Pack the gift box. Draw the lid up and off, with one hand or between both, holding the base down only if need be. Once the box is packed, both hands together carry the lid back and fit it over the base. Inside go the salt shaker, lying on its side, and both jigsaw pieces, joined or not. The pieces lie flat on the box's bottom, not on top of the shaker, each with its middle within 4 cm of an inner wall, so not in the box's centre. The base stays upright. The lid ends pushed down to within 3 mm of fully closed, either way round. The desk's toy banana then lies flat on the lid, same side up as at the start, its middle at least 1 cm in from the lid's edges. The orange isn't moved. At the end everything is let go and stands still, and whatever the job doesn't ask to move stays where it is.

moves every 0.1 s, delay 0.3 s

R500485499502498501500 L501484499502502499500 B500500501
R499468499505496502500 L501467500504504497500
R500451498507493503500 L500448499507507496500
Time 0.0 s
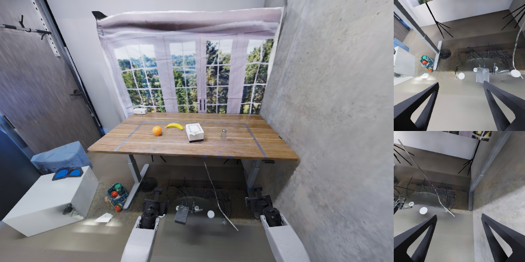C530 R583688361509560580599484502089e577658208 L437694359490563577599517498089e444658208 E500531

R503443497507493503500 L497441499508507496500
R503439497508492503500 L495438498509507497500
R501439497508492504500 L499439498508508496500
R501441496508492504500 L501439498508508495500
R501441496508492503500 L498438498508507496500
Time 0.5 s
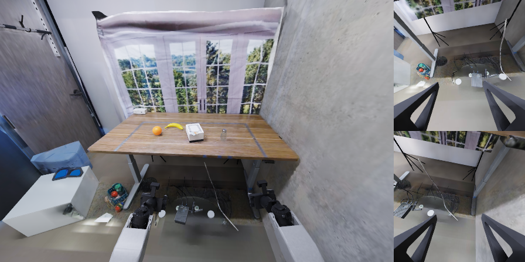C530 R582671359497554584599489510089e583658206 L438674358502556582599511489090e438658205 E500531

R500441496508492503500 L498437498508507496500
R500440497508492504500 L500438498508508496500
R500439497509492504500 L500437499509508496500
R500438498509492504500e524493511 L500436499509508496500
R500439497508492503500e525492513 L500435499509508496500e476492515
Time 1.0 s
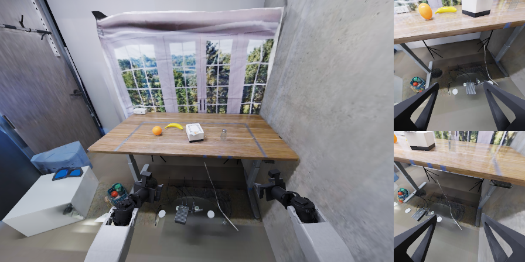C530 R582644357481543588597496524089e593655206 L440646356519545587597504476090e429655205 E500531

R500439497508492503500 L499436499509507496500e475491517
R500439497509493503500 L499437499508507496500
R498440497509493504500 L499438499508507496500
R499453498507494503500e521490515 L501450499507506497500
R500462499505496502500e523490512 L499462500506504498500e483492513
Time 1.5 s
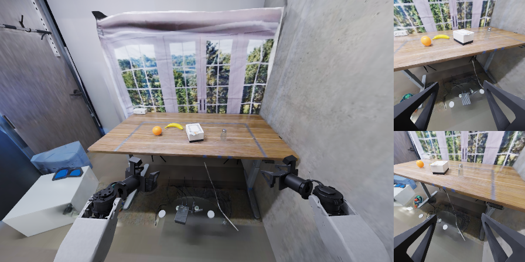C530 R582617355465530589593500537089e602652211 L440617354535531588593500463090e419652210 E500531

R501479500503498499500 L499480501503502499500e487494507
R501490500 L497491501
R500496501 L497496501
R499497500 L499498501
R499497500 L499498501
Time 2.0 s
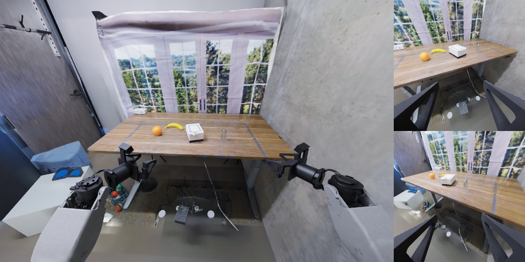C530 R582600354457522587590501544089e610649216 L441599353544522587589500455090e412649217 E500531

R499497500 L499498501
R499497500 L499498501
R499498500
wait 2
B505502500
B510503500
B515504500
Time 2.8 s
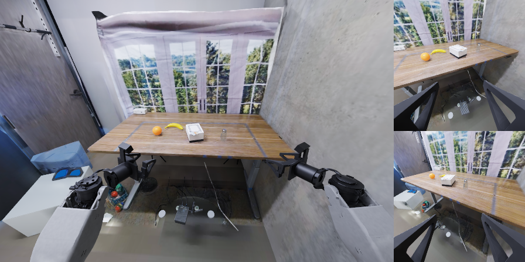C530 R582600354457522587590501544089e610649217 L441599353544521587589500455090e412649217 E500531

B518505500
B519506500
B519506500
B519506500
B519506500
B519506500
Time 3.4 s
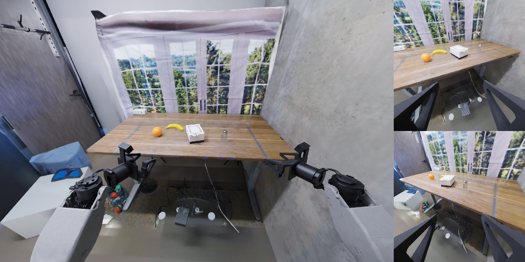C530 R585595360455522587589501546089e615644223 L444594357542521588590500457090e418645220 E500531

B520506500
B520506500
B520506500
B519506500
B519506500
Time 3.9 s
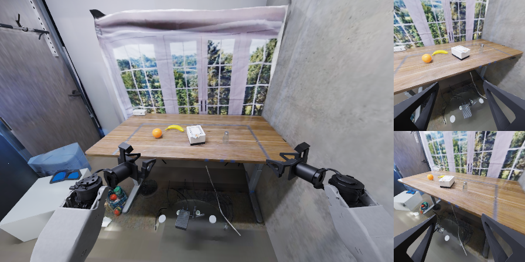C531 R586597356457522587590501544089e614647219 L445597356544521587589500455090e417647219 E500531

B519506500
B519506500
B519506500
B520506500
B520505500
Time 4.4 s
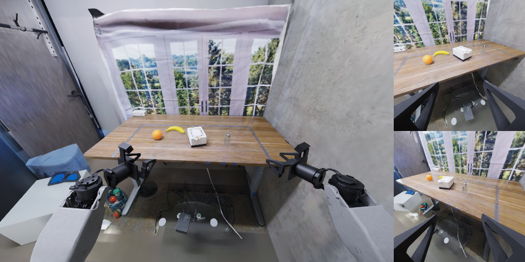C531 R585598360456522587590501545089e614648223 L444598359544521587589500455090e416648223 E500531

B520505500
B519506500
B519506500
B519506500
B519506500
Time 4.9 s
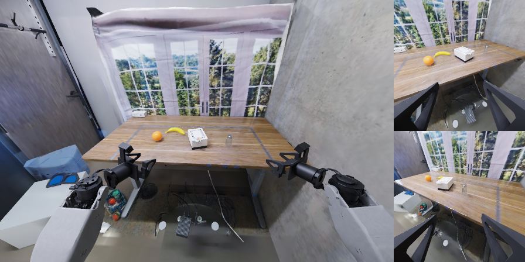C531 R587599357456522587589501545089e615648220 L446598356544521587589500455090e418649219 E500531

B519506500
B519506500
B520506500
B520506500
B520506500
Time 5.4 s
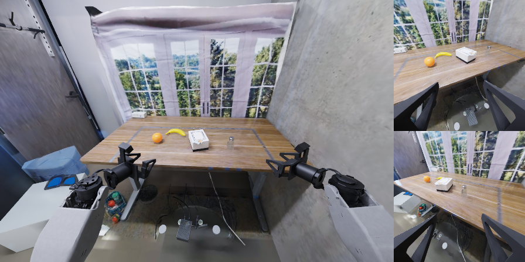C531 R585599355456522587590501545089e614648218 L444598354544521587589500455090e416648218 E500531

B520506500
B519506500
B519506500
B519506500
B519506500
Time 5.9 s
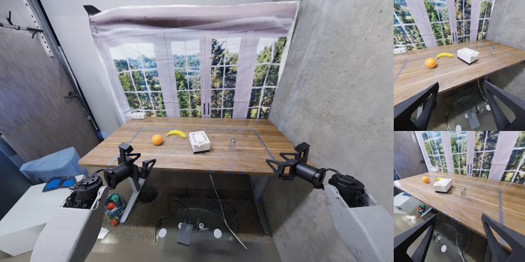C531 R586597356456522587590501545089e614646219 L445596356544521587589500455090e417647219 E500531

B519505500
B519505500
B519505500
B519506500
B520506500
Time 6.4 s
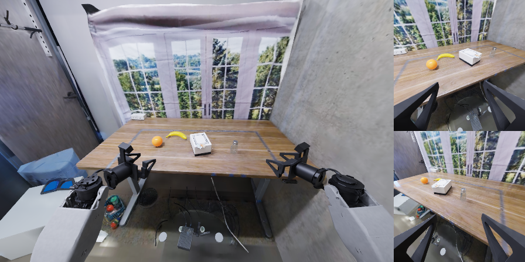C531 R587599354455522587589501546089e618648217 L446598351542521588590500457090e420649214 E500531

B520506500
B520506500
B519506500
B519506500
B519506500
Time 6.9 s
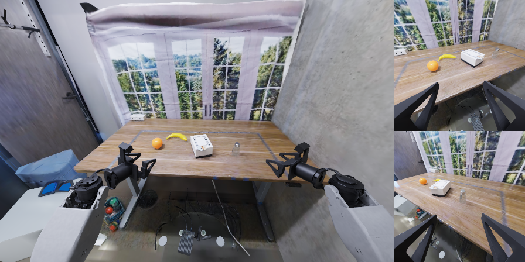C531 R586599357457522588590501544089e613649220 L445598358544521587589500455090e415649221 E500531

B519506500
B519506500
B519506500
B520506500
B520506500
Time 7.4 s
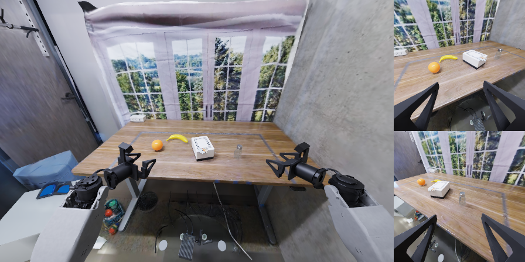C531 R585597357456522587589501545089e614646220 L444596356544521587590500455090e417647219 E500531

B520506500
B519506500
B519506500
B519506500
B519506500
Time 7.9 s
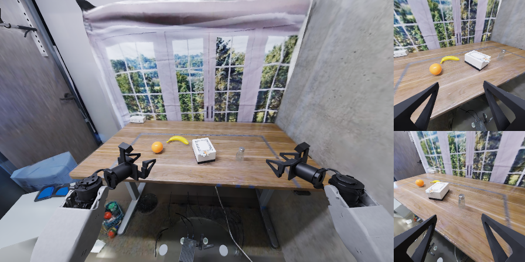C531 R587597360457522588590501544089e615646223 L446596360544521587589500455090e417647224 E500531

B519506500
B519506500
B519506500
B520506500
B520505500
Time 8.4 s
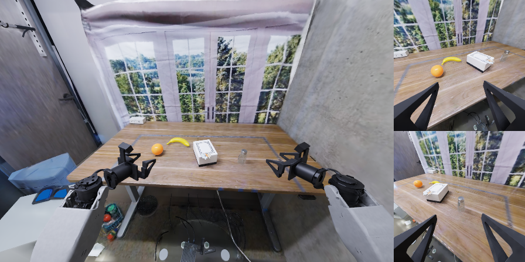C531 R584601355456522587590501545089e613651218 L443601355544521587589500455090e415651218 E500531

B520505500
B520506500
B519506500
B519506500
B519506500
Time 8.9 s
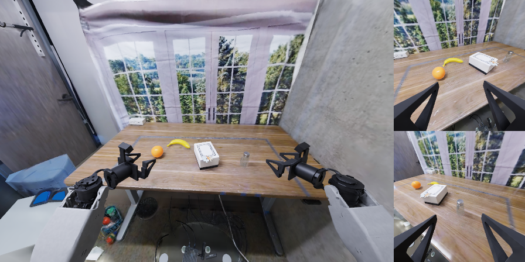C531 R586599361456522587589501545089e615648225 L445598360543521588590500456090e418649223 E500531

B519506500
B519506500
B515505500
B510503500
B505502500
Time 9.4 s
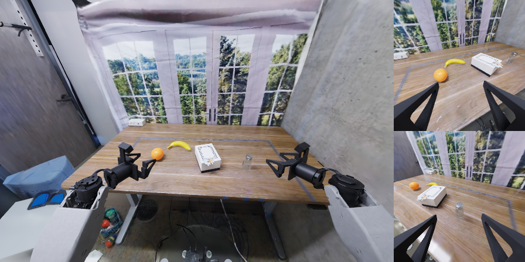C531 R586600357456522587589501545089e616649220 L445599355543521588590500456090e418650218 E500531

hold
hold
hold
R493502507498496497460 L508501505499504501500
R485503514496492494460 L516503510498508503500
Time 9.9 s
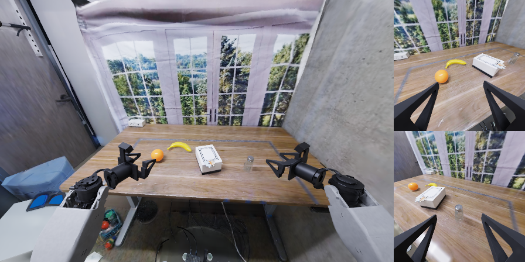C531 R587594355457522587590501544089e615643219 L446593355544521587589500455090e417644218 E500531

R479503522494488491460 L524504516497512504500
R480500526493487489460e547464542 L525503519496513505500e465477529
R489498519496492492462e539470530 L515500514498508504500e470480520
R488498519495491492478e537466533 L515499513498509505500
R482503523493488490500 L518502517498511505500
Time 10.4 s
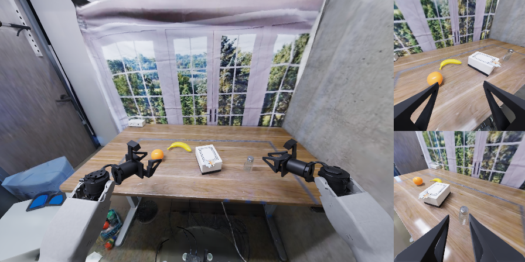C531 R579596360448530580584497555031e622639226 L453596358553526581584501445090e413641224 E500531

R486500519495491492500e525469534 L518503513498509503500
R486496522496490491500e524464539 L513498515498508504500e480478525
R483499525494488490500 L519501516497511505500e477473531
R487498520495491492500e516466536 L516501513498510504500
R484498524494489491500e513461543 L511496517499508504500
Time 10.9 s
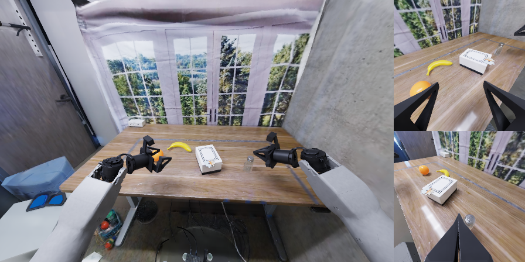C531 R570598368440543568573494568000e635625242 L463598365563533570574502432090e403633236 E500531

R481499527493487489500e509455551 L518500518498511504500
R487497524495490491500e506463541 L519503512497509504500e491479526
R481498527494488490500e500459549 L514496517499508504500e492477529
R477499531492485488500e494454557 L517497518498511505500
R483497527494488490500e494460547 L515497515499509503500
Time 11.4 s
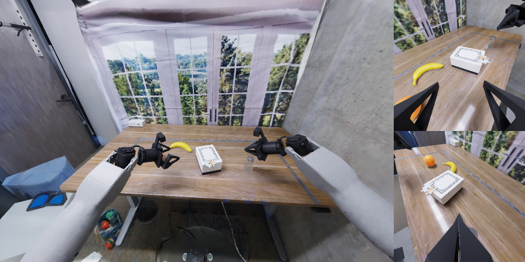C531 R562600376436555554561493579000e640612257 L474601370573541555559502420090e398624248 E500531

R477497531493486489500e487455555 L517498517499509503500e503481531
R473498535492483487500e478450562 L523501518497512504500
R476497530493486489500e479458553 L519501514497509504500
R471498533492484487500e470453559 L518496519499509504500e511481533
R468498537491482486500e461450563 L523497519498512504500
